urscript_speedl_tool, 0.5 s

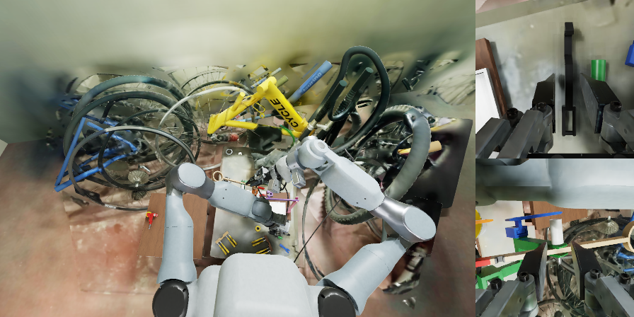R 40 860 321, -71 69 -10, -70 -71 8, 24. L 205 1170 180, 41 90 -14, -32 0 -95, 22. Camera 1187, -1 89 46, 100 1 0

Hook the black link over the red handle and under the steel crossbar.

speedl(in_tool([0.000, 0.000, 0.000, 0.00, 0.00, 0.00]), a=5) # right
rq_move(192) # right
speedl(in_tool([-0.001, -0.001, 0.004, 0.01, 0.01, 0.01]), a=5) # left
rq_move(255) # left
